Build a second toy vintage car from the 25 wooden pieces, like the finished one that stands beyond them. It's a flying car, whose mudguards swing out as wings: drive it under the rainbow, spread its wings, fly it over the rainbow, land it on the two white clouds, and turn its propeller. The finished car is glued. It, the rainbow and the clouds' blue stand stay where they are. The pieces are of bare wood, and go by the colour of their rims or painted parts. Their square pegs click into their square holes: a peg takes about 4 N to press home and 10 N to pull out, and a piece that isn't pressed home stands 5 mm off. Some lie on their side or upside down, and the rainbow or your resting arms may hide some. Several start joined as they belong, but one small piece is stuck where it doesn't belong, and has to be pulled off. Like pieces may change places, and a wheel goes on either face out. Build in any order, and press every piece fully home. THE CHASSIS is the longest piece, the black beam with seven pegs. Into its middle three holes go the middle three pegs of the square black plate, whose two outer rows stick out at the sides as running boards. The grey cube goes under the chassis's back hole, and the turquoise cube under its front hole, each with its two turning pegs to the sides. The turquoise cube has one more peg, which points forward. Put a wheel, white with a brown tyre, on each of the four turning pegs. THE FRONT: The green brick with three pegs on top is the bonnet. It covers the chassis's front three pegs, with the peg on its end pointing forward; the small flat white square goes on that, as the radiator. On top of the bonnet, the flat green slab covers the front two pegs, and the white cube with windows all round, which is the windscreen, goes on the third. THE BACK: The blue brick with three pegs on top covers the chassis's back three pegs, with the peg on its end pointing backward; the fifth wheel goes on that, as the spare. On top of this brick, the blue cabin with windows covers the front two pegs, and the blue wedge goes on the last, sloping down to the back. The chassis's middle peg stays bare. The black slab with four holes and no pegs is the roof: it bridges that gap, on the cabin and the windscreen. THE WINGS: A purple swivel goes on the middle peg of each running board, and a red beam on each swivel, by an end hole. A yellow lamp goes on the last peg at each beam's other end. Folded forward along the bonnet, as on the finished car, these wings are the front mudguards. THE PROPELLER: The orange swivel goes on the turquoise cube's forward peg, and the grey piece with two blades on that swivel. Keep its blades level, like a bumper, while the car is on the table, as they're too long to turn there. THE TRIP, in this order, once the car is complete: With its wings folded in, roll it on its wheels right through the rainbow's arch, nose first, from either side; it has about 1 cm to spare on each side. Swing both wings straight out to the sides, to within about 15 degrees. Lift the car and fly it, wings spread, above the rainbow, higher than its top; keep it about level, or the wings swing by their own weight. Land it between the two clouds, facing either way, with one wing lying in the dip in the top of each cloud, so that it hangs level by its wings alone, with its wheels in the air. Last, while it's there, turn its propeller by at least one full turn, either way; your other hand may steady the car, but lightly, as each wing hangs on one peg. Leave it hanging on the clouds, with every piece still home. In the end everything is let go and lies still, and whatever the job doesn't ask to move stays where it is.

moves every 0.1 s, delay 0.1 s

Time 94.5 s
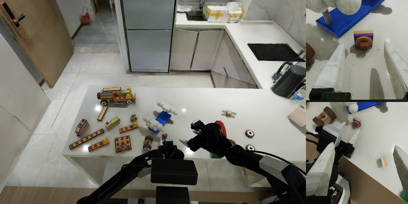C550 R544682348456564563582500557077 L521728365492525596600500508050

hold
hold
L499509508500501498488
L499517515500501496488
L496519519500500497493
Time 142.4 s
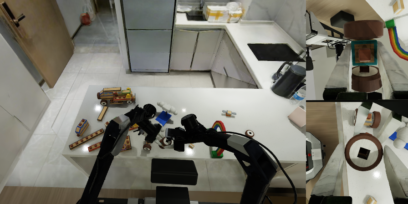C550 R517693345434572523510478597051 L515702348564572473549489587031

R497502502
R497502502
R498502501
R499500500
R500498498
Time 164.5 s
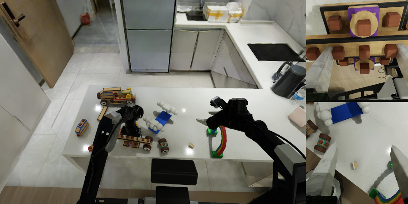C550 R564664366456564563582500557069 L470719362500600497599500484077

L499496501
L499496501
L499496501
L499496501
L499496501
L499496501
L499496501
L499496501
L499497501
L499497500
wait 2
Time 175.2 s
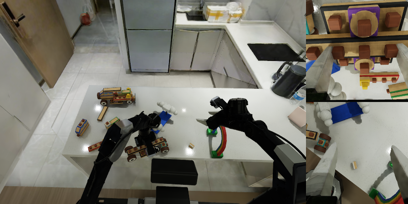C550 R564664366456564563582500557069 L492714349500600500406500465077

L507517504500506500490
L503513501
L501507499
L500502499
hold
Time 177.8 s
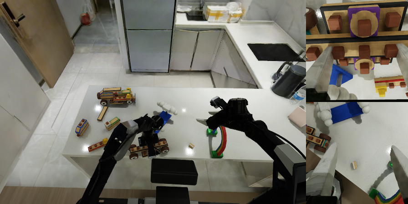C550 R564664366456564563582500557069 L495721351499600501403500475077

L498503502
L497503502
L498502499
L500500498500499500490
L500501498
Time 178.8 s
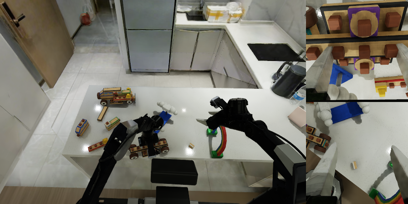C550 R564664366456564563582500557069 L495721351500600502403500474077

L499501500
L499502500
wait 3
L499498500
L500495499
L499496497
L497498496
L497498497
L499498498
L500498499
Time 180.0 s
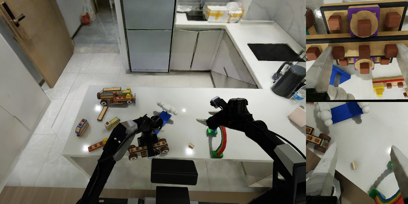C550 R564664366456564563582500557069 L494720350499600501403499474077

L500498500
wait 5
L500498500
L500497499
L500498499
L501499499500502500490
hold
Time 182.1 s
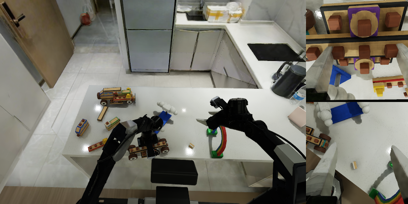C550 R564664366456564563582500557069 L494720349499600501403499475077

L498503503
L498503503
L498503504
L498504504
L497504504
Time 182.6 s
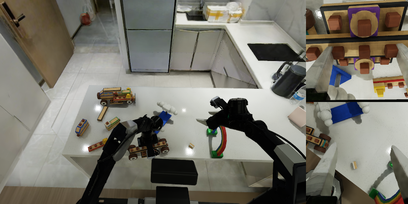C550 R564664366456564563582500557069 L494721350500600502403500475077

L497504502
L498503500
L500502499
L499502499
hold
L499502500
L499502500
L499502500
L499502500
L499502500
L498502500
L498502499
L499502500
L499502500
L498502500
L498502499
L498502499
L499502500
L499503500
L498502500
L498502500
L498502500
L499502500
L499502500
L498502499
L498502499
L499502500
L499503500
L499499500
L500495499
L502497498
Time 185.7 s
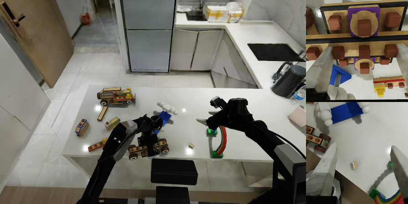C550 R564664366456564563582500557069 L494721350500600502403500474077

L505500499500500501490
L504501499
L502501500
hold
hold
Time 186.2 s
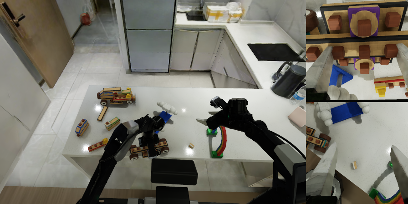C550 R564664366456564563582500557069 L496720350498600501403499474077

hold
L500498500
L500496499
L500497501
L499500502500501499490
L500500502
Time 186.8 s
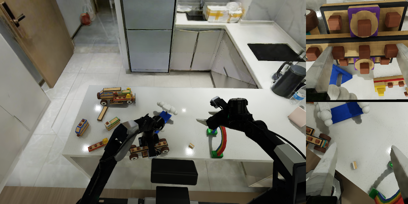C550 R564664366456564563582500557069 L495720350498600501403498474077

L500500501
hold
hold
L500502501500499499490
L501503501
L501503501
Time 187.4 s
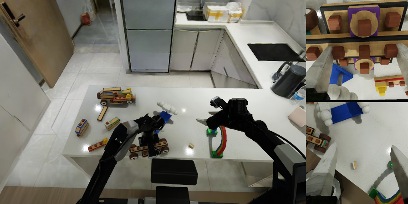C550 R564664366456564563582500557069 L496720350498600501403499475077

L500504500
L500503501
L500502502
L499503502
L498502503
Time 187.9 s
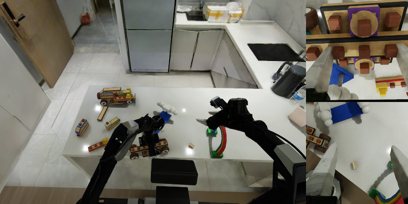C550 R564664366456564563582500557069 L496721351499600502403500475077

L498503502
L499503501
L501501499
L502499498
L502499498
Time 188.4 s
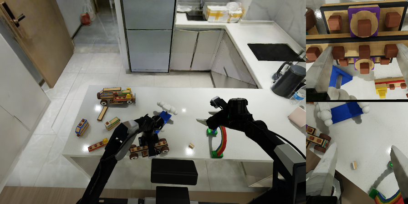C550 R564664366456564563582500557069 L495722351499600501403499474077

L501499499
L501499499
L502499499
L502499499
L502499499
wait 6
L497505498499500501490
L495511497498500502490
L492517494496500504490
L489521491494500506490
L487522488493500508490
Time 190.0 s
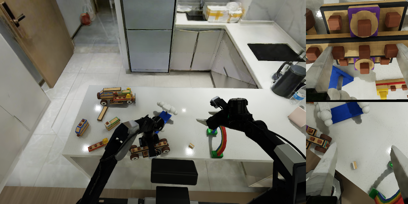C550 R564664366456564563582500557069 L496723351499600501403500474077

L486523487492500508490
L486522488493500508490
L486521488493500508490
L491513492496500505490
L496506497498500502490
L498501500499500501490
L501496503501500499490
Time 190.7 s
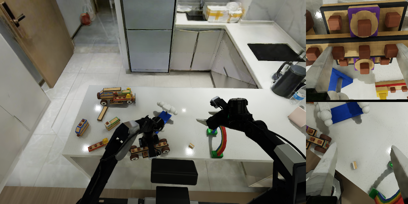C550 R564664366456564563582500557069 L496723350499600501403499474077

L500497502
hold
hold
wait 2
R513502505502502500479 L500492500
R527504510503505501479 L500485500
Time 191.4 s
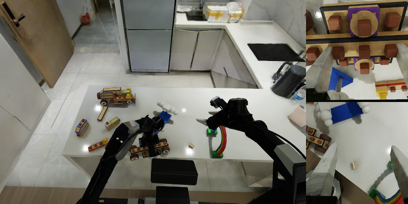C550 R564664366456563563582500557065 L496723350499600501403499474077

R546512518504509501489 L500483501
R556517523505512501500 L501484502
R562525527506514501500 L500491501
R562529528506514501500 L500496501
R561536529505515502500
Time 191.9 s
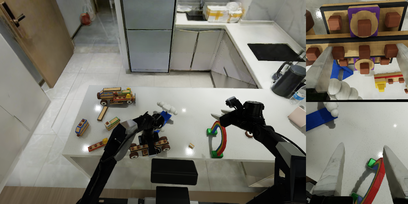C550 R587669376466555576590496543049 L496717351499600501403500474077

R560538530506516502500
R555543530506516502500
R551546530506515502500
R545549529506515502500
R541550529506515502500
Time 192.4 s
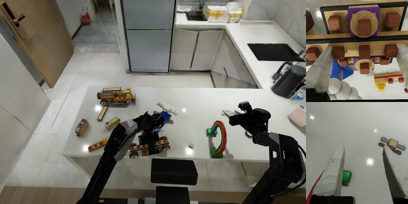C550 R615687391487543589598495517049 L496717351499600501403500474077

R535555529506514501500
R533559531507515501500
R527563530506515502500
R522564529506514502500
R514553526506511501500
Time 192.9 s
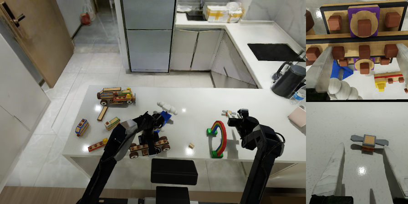C550 R631711405509533594600497491049 L496717351499600501403500474077

R507547523505509501500
R501534518504506501500
R498523514504504500500
R498510508503502500500
R498502504
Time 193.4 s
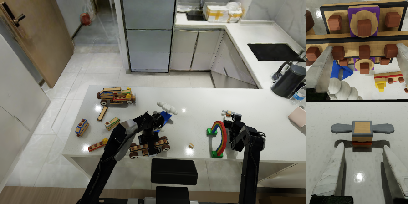C550 R637733414524527593597500475049 L496717351499600501403500474077

R499498502
R500497502
R500498501
hold
hold
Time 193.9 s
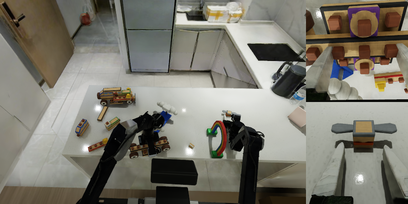C550 R636733415524526594597500475049 L496717351499600501403500474077

hold
R502502511
R505505522
R505507524
R505508521
R503505512
R501502504
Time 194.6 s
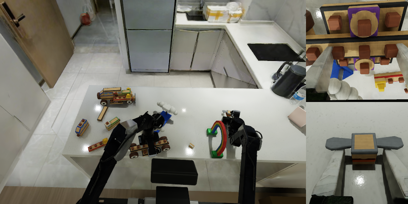C550 R639734424524525594597500475049 L496717351499600501403500474077

hold
hold
R500501500500501500460
R500501500500501500460
R499501500500500500465
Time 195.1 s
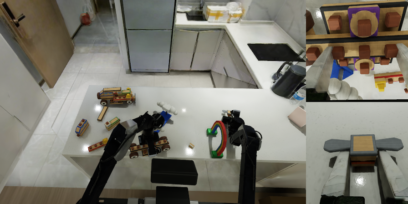C550 R639734424525525594597500474033 L496717351499600501403500474077

R498501500500500500470
R498502500500500500470
R498501500500499500470
hold
hold
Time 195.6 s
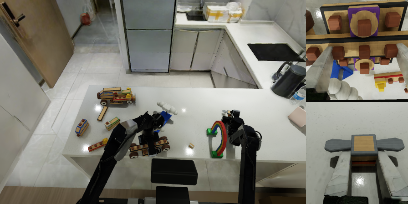C550 R639734424525525594597500475030 L496717351499600501403500474077

R500492500
R500482500
R501473500
R501468501
R500480500
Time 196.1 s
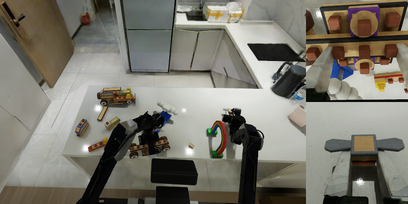C550 R639728424524525594597500475030 L496717351499600501403499474077

R500493499
R500502499
R500504499
R500503499
R500502499
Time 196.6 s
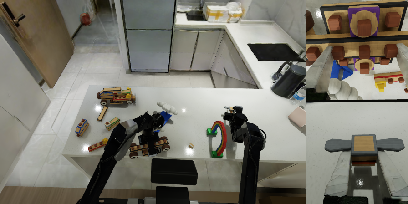C550 R639724424524524594597500475030 L496717351499600501403499474077

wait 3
R511501488498508501490
R522501476498515502490
R534499460498522503490
R544497450498528503490
R551497444497532502490
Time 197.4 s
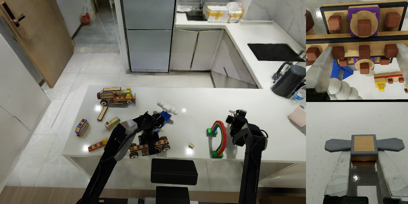C550 R646726416541528587590502457030 L496717351499600501403499474077

R550498443498532502490
R544498448499529501490
R542499451499527500490
R542500451499527499490
R544500450499527498490
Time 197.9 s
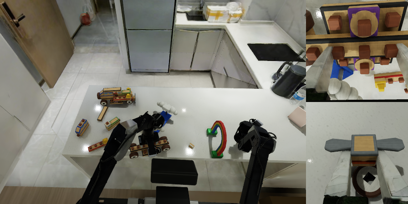C550 R671726386582531549550503414030 L496717351499600501403499474077

R547499446499529496490
R550499443500531495490
R541508454500525495490
R533518464500519496490
R517526481500510498490
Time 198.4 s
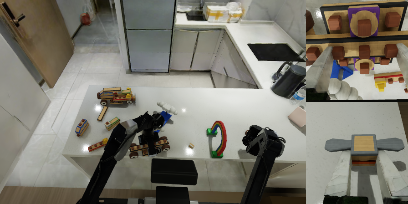C550 R691727359597525505504501400030 L496717351499600501403499474077

R506527495500503500490
R502515500
R501504501
R500502501
R500502501
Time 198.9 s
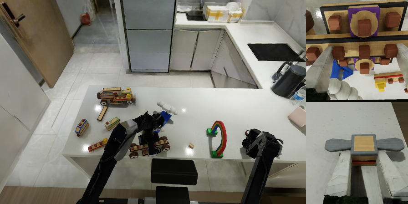C550 R694734356597524499498501400030 L496717351499600501403499474077

R500502501
R500502501
R500502501
R500502501
hold
hold
R500502499
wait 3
R500501500499500500520
R500501500499500500520
R500501500500500500516
R500497500
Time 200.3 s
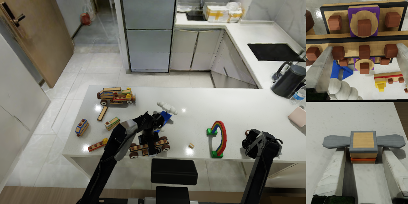C550 R694736356597525499499500400047 L496717351499600501403499474077

R501495500
R501495500
R501495501
R491492500
R481490500
R474483500498497502500
R473475501496494504500
